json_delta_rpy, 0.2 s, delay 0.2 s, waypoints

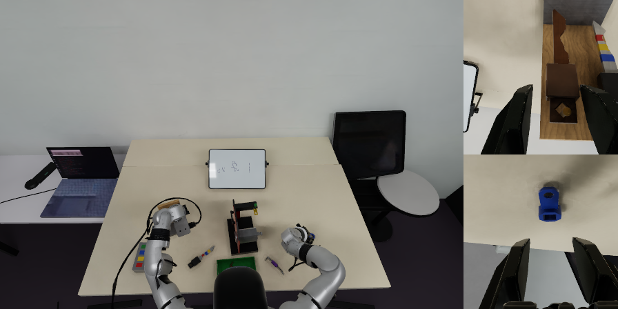R 319 -314 54, 25 -62 -75, 91 41 -3, 38. L 412 221 145, 47 14 -87, -32 95 -2, 39. Camera -55 12 1009, 67 -2 -75, -5 -100 -2

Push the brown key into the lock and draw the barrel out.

{"right": {"position": {"x": -0.8, "y": -0.4, "z": -0.8}, "rotation": {"roll": -0.1, "pitch": 0.2, "yaw": -0.4}}, "left": {"position": {"x": 2.5, "y": 4.9, "z": -7.3}, "rotation": {"roll": 1.0, "pitch": 0.3, "yaw": 0.0}, "grip": 0.46}}
